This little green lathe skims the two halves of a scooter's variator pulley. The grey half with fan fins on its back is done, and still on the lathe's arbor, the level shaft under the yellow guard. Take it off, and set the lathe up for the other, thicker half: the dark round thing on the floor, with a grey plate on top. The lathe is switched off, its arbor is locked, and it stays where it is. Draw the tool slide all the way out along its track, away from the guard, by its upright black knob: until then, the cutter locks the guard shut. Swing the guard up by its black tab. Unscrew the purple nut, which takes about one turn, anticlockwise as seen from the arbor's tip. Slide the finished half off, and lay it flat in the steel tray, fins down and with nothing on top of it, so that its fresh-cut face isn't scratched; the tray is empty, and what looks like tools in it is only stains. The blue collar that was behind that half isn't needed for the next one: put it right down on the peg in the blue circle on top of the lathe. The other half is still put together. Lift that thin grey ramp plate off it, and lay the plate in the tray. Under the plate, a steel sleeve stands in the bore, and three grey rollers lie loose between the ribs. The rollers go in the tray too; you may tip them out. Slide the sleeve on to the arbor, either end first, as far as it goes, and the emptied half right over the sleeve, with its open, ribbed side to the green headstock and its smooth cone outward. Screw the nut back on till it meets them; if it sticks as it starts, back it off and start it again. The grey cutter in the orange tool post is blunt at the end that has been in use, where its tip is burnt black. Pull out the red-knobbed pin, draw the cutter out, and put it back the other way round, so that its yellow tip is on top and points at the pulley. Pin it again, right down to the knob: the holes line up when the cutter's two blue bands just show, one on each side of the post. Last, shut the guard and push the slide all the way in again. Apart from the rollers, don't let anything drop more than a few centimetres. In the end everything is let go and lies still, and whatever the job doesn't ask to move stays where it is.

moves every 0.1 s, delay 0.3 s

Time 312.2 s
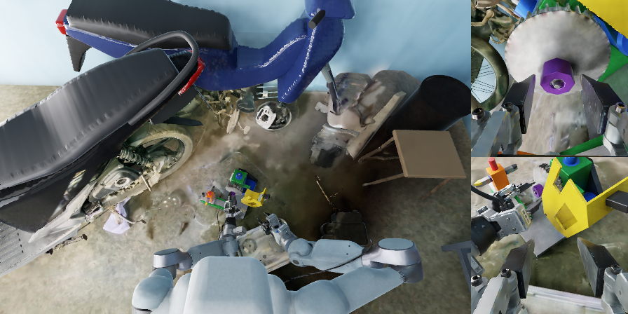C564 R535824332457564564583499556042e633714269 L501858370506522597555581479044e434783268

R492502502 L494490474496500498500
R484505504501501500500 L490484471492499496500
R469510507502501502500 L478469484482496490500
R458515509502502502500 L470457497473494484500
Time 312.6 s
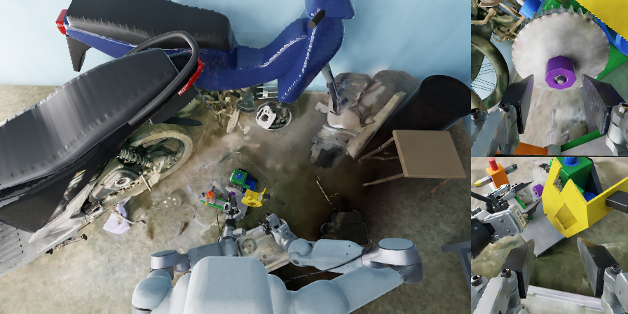C564 R535824332458564564583499556042e632715270 L500856366505523597556580478045e429782266

R448518512503502502500 L464444512473493482500
R443519513504502503500e461550525 L466444518473494481500
R443521513504502503500e459553517 L465459531473494482488e456451535
R445522513503503502500 L462471544474493484488e462433561
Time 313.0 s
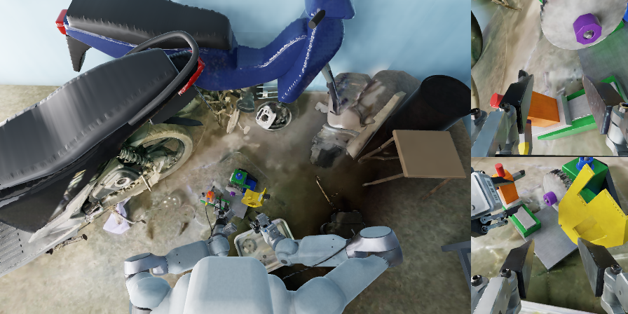C564 R521829336458561567584499554042e623726282 L486849360503553585567562459045e407774264

R446520518503503502500 L461483553477494488492
R448519521504502502500 L459493556479495491500
R456518532504502502500e459533503 L467500541484496494500e500447546
R460517539503503502500e461529500 L469498534490496498500e504459533
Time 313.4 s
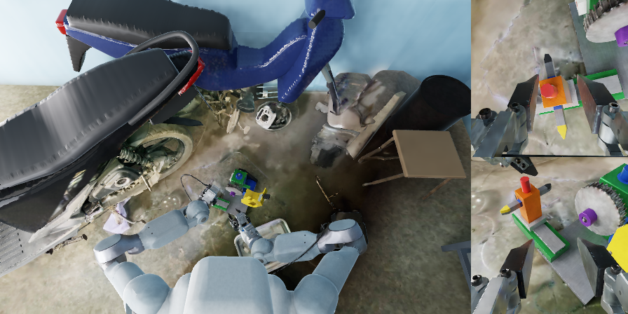C564 R496837341458556571586500552042e605745291 L473838370515583554583520447035e390754278

R470514545502504501500 L486501514495498499500
R473513544502502500500 L494499507
R483512537 Le501487508
R489513529e481511497 L502499500e501483510
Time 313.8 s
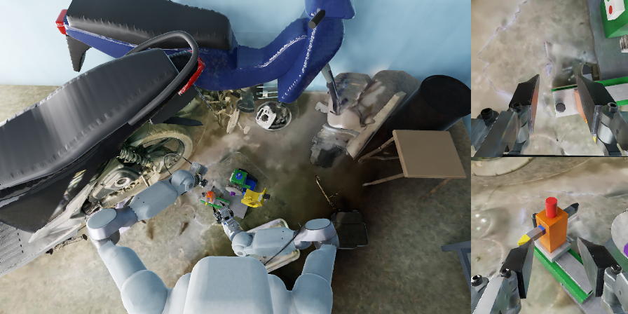C564 R477843353457551574587501549042e587757295 L463837384520591536586501449035e389735295

R494512522e487511494 L500498502
R496511517 L502499501
R498506510500501500465 L502499501e501491506
R500502504500501500465 L502498501e501491505
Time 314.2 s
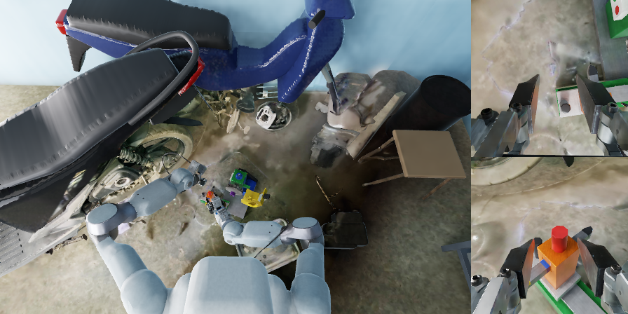C564 R468848366458550576587500549042e576761296 L462838384520591536586501450035e390730298

R501501500500500500476 L500498502
R501501500500500500492
R501501500500500500492
R501500500500500500492
